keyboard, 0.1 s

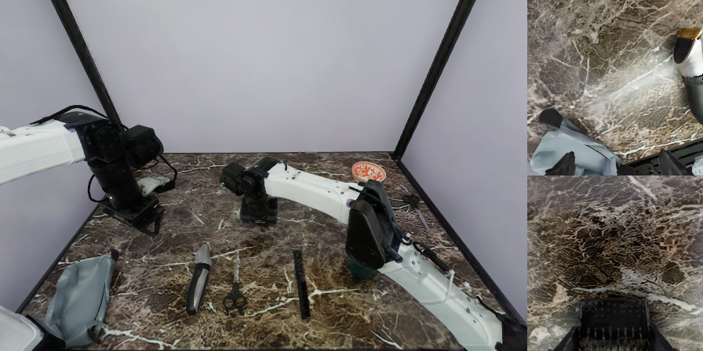R -13 565 457, 5 94 33, 100 -2 -8, 48. L -280 430 328, -1 100 -1, 89 0 -45, 63. Camera 581, -1 65 76, 100 1 0

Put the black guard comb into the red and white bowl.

R> r8 i1 x13
